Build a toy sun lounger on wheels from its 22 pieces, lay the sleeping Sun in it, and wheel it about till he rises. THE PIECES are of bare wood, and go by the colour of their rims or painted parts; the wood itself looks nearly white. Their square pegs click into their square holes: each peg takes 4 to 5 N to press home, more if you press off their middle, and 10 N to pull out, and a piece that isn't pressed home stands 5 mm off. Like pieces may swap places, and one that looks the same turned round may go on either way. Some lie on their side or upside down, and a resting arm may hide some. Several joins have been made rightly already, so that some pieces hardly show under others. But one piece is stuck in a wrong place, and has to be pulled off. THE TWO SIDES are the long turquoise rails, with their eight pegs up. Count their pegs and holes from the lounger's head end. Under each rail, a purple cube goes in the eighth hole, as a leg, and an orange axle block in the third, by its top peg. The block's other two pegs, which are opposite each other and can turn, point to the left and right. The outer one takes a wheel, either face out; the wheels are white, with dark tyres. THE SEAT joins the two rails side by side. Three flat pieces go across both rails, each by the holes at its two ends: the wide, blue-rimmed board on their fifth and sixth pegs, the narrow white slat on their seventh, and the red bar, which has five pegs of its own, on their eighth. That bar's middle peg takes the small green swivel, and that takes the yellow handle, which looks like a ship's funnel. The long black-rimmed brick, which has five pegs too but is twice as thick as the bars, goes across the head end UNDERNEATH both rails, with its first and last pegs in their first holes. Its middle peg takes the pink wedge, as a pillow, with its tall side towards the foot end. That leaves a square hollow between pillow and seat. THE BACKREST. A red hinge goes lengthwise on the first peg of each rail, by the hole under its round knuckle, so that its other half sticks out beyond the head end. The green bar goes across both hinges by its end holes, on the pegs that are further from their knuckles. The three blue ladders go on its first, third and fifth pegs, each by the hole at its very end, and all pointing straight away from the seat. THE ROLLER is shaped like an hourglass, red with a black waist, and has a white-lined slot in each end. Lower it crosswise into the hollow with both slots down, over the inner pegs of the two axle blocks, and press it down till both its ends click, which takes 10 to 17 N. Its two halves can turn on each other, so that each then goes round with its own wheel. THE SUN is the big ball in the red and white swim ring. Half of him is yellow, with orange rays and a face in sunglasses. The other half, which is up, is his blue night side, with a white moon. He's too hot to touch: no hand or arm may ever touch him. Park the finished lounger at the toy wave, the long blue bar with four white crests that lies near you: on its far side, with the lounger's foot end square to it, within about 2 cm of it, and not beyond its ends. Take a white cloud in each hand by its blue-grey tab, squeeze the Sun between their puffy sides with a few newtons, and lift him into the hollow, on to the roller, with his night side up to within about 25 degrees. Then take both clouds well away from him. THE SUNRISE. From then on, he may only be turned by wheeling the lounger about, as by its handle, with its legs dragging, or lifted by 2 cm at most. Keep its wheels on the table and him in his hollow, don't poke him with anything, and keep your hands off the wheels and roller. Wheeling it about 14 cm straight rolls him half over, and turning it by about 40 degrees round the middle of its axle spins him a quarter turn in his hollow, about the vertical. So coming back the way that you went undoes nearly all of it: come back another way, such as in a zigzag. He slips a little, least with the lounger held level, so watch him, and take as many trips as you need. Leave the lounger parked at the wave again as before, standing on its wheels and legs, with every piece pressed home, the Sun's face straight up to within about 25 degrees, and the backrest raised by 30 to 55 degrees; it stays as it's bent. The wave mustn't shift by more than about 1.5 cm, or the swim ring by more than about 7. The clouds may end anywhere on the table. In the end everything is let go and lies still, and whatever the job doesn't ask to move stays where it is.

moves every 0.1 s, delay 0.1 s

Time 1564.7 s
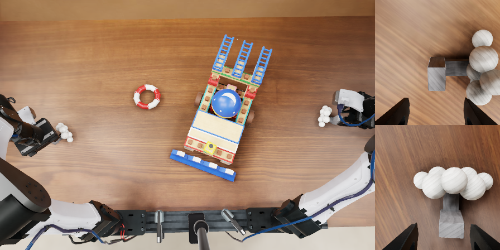C572 R627687320478598502535505594049 L389686301492599509579500561045

R485456531500516493500 L512444502513502510500
R478458534499520493500 L520443498515503511500
R478461532500522493500 L527450490514503510500
R480465528500523493500 L530459486513503509500
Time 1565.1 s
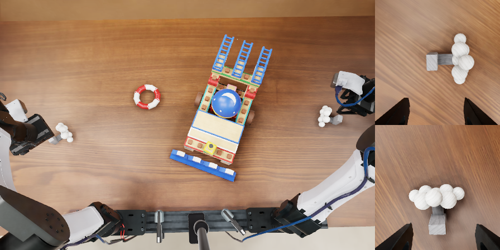C572 R621677328483598501545507589056 L393670300483596522581501559045

R482468524500523494500 L529465485513503508500
R479468525501524494500 L529469484513503507500
R475470526501525494500 L529472482514503507500
R478474522501522495500 L525478485511502506500
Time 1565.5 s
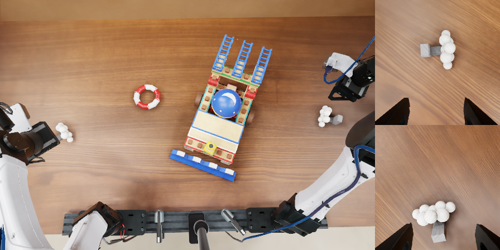C572 R613670335488599502561506579056 L402659295474590536583502556045

R477475522502523495500 L521484488510502504500
R475477522502524495500 L518489490508502503500
R478481519501522496500 L516492491507501502500
R475483522503522496500 L511493495505501501500
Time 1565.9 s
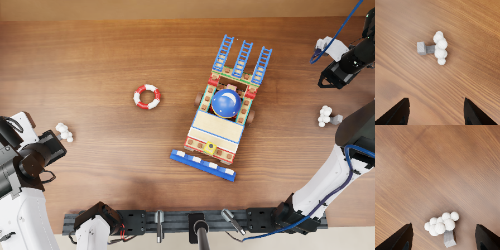C572 R603663342493600504575503566056 L408655291470584545584502554045

R473486523503523497500 L506496497
R477490520502521497500 L505499498
R473491520503522498500 L504499498
R471493519503524498500 L504498498
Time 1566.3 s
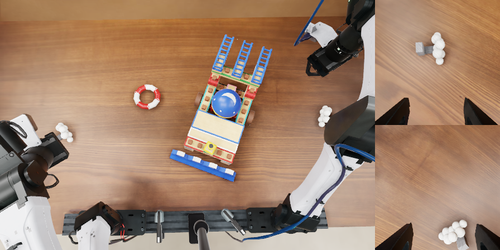C572 R594658348497600508585498552056 L409654290469583547584501554045

R475494517503521499500 L504497499
R471494514503522499500 L503497500
R467495511502524499500 L502498500
R472496509502521499500 L502499501
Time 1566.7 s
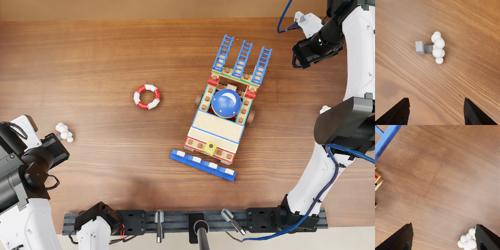C572 R583656352500599511593496536056 L409654289469582547584501554045

R468496508503522500500 L502499501
R467496506503524500500
R473496505502522500500
R468495505504522500500
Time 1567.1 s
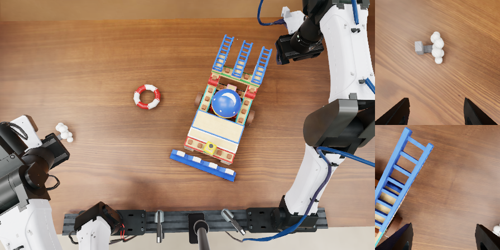C572 R570655354502599511599496516056 L410653289469582548584500554045

R466495506505524500500
R472496505504521500500
R469496506506522501500
R469495507507523501500
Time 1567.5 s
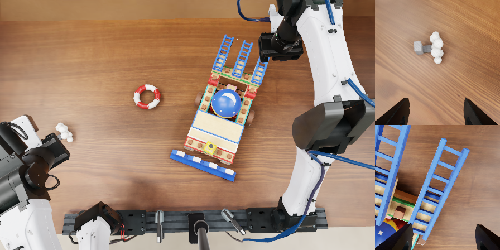C572 R560655354504599512600496501056 L410653290469582548584500554045

R472496507507521501500
R474497504506519501500
R479498504506517501500
R483500503505516501500
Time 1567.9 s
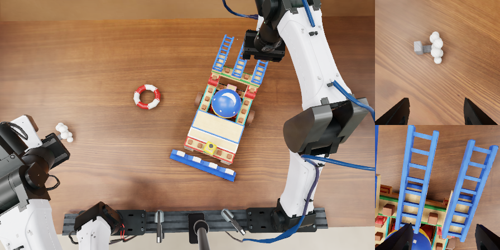C572 R549655355505598517599498484056 L410653290469582548584500554045

R486500501503514501500
R491498501503511500500
R493498502503509500500
R494499502503508500500
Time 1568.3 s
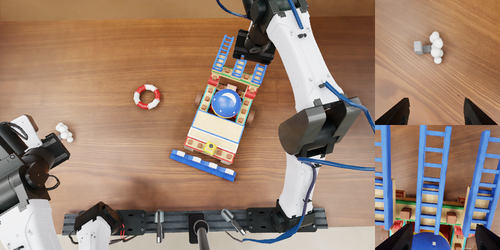C572 R544655355505598518596500474056 L410653290469582548584500554045

R493499502503507500500
R493500500503506499500
R492500501503506499500
R495498500503505499500
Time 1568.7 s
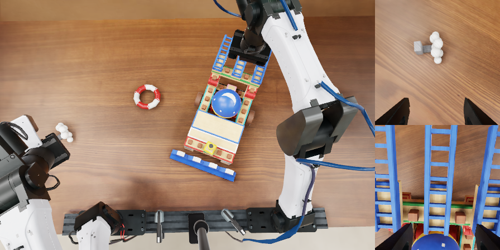C572 R541657355505598519595501469056 L410653290469582548584500554045

R498495501503504500500
R501495501503503499500
R501493501503503499500
R501492501503502499500
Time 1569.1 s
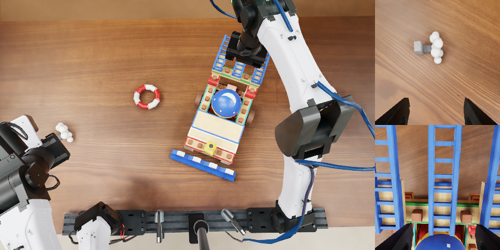C572 R540658355506598519594501466056 L410653290469582548584500554045

R501491501503502499500
R501492501503501499500
R501492501
R500493501
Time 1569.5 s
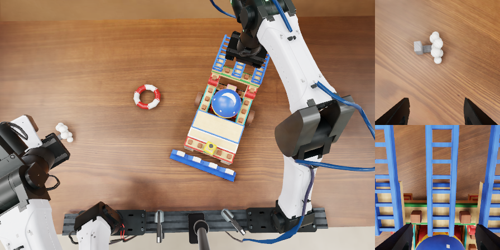C572 R540657355507598519594500465056 L410653290469582548584500554045

R500495501
hold
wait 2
R503506503500501500500
R506513505
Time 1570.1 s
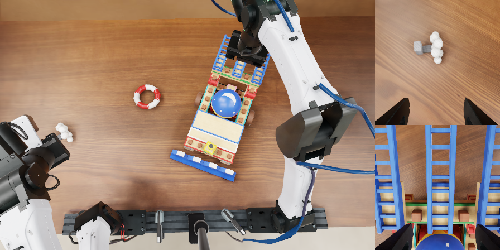C572 R541656355507597521594500465056 L410653290469582548584500554045

R506519505
R506523500497501499500
R505520499497500499500
R506518499497500499500
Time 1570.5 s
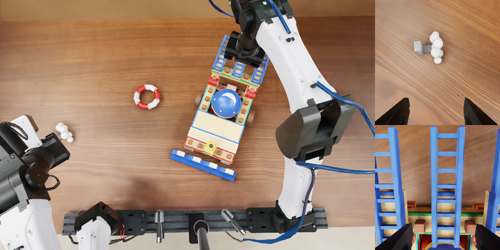C572 R540660357507597523594502465056 L410653290469582548584500554045

R506516499
R506516499497500499500
R506516498497500499500
R506516498497500499500
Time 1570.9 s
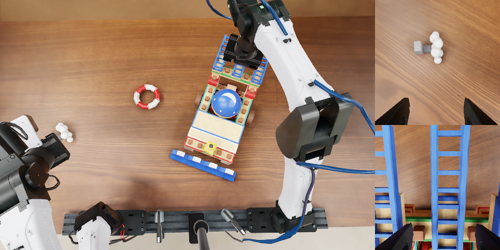C572 R540663358507597523594502465056 L410653290469582548584500554045

R506514499
R505510500498500500500
R505509500
R505509499
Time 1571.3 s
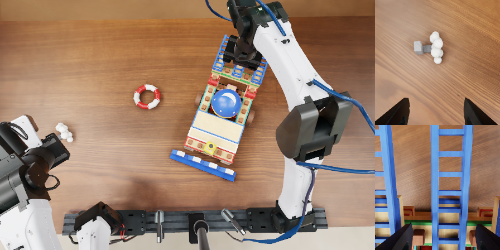C572 R540664358507597523594502465056 L410653290469582548584500554045

R506510498
R506509498
R505509498
R505509498
R503507499
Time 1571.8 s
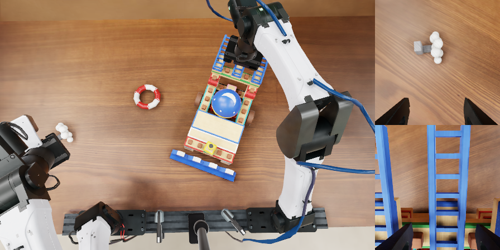C572 R541665358507597523593502464056 L410653290469582548584500554045

R501505499
R499503500
R498503499
R498503500
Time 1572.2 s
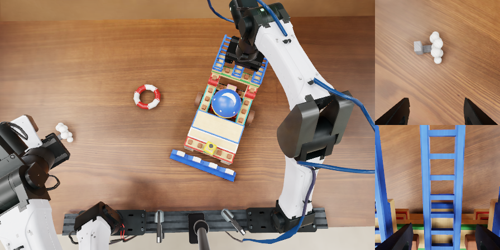C572 R541666358507597522593501464056 L410653290469582548584500554045

R499503500
R499503500
R499503500
R500503500
R500503500
R500503500
R500503500
R500501500
R500499500
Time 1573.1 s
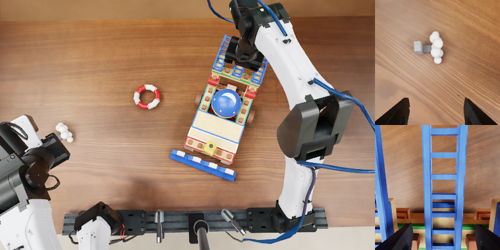C572 R541666358507597522594501465056 L410653290469582548584500554045

R500498500
R500497500
R500496500
R500496500
R500496500
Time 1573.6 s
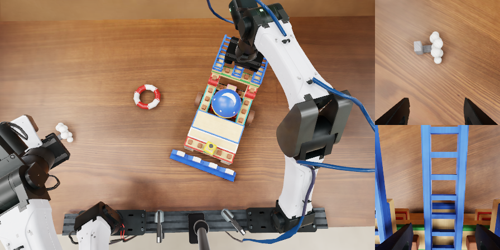C572 R541666358507597521594501465056 L410653289469582548584500554045

R499496501
R499496502
R499496502
R499497502
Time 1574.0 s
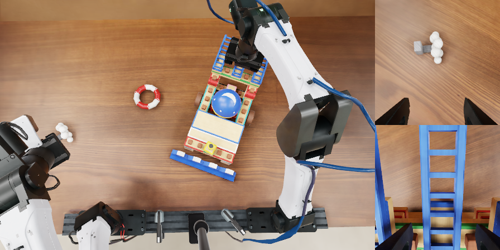C572 R541666357507598521594501465056 L410653289469582548584500554045

R499498501
hold
hold
R500500500501500500460
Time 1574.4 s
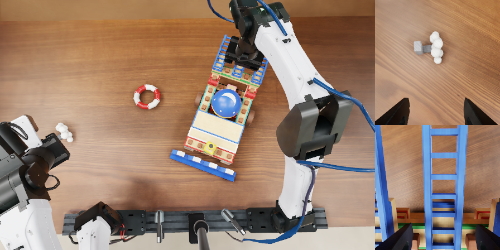C572 R541666358507597522594501465056 L410653289469582548584500554045

R500500500500500500460
R500500500500500500466
R500500500500500500471
R500500500500500500471
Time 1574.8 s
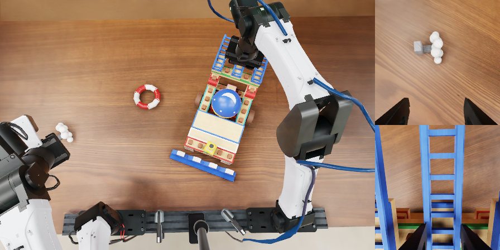C572 R541665358507597522593502464031 L410653289469582548584500554045

R500500499500500500471
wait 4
R498499498503500499490
R496497496506499498490
R498494493511500495490
R497491489514500493490
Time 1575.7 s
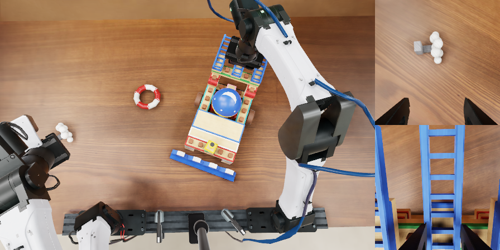C572 R541665358507596526594503465031 L410653289469582548584500554045

R497490487515501492490
R498491486515502492490
R499493486516503492490
R499493486516503492490
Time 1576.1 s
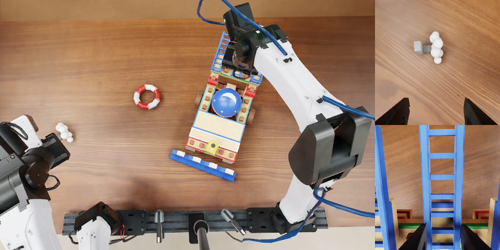C572 R540662356513589543594502467031 L410653289469582548584500554045

R499494485516503492490
R498494485517503492490
R498495484517503492490
R499496484515503493490
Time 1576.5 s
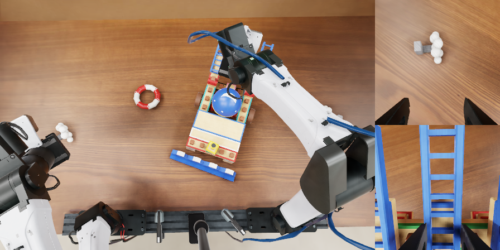C572 R538660353519578560595501468031 L410653289469582548584500554045

R500498487511503495490
R500498488509503496490
R499499488510503496490
R499499487511502495490
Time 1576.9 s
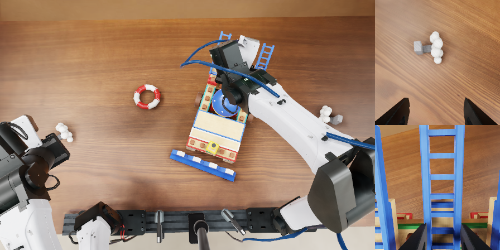C572 R537659351524567570594501467031 L410653289469582548584500554045

R499499487510502495490
R500499488509502496490
R500500491506501497514
R501500493503501498514
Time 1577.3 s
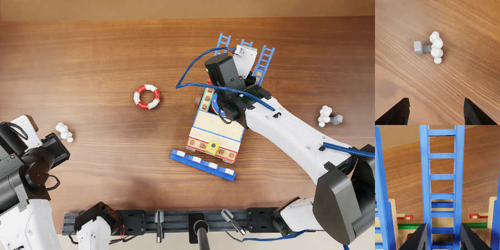C572 R537658348528558577594500466031 L410653289469582548584500554045

R501501495501501499512
R502498496
R503498496
R503498497
R502497497
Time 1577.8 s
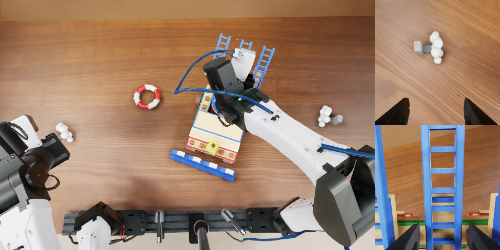C572 R536659347528557577594499466043 L410653289469582548584500554045

R501496498
R501496499
R501496500
R501498500
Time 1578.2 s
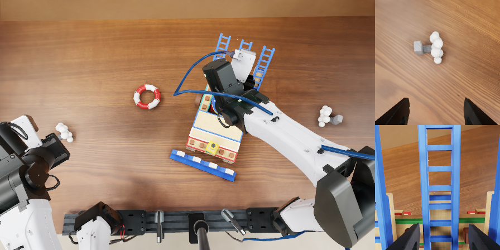C572 R537659347529556577594499466043 L410653289469582548584500554045

hold
hold
hold
R499495498501499500500
R498490496
